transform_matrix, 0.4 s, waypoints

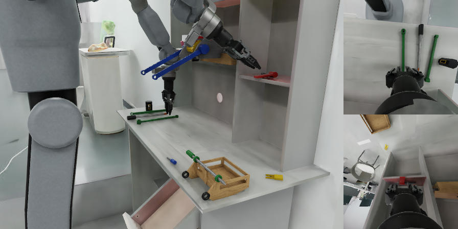R 620 -196 318, 73 -26 -63, 27 96 -8, 41. L 527 328 34, -2 -1 -100, -10 99 -1, 25. Camera 25 -881 410, 38 88 -28, 92 -40 0
right matrix: -0.626 0.270 0.732 0.620 0.112 0.960 -0.258 -0.196 -0.772 -0.079 -0.630 0.318; gripper: 0.041
left matrix: -0.994 -0.103 -0.025 0.527 -0.103 0.995 -0.014 0.328 0.026 -0.011 -1.000 0.034; gripper: 0.025

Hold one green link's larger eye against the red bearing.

right gripper: 0.040
left matrix: -0.994 -0.105 -0.016 0.530 -0.105 0.994 -0.004 0.329 0.017 -0.002 -1.000 0.010
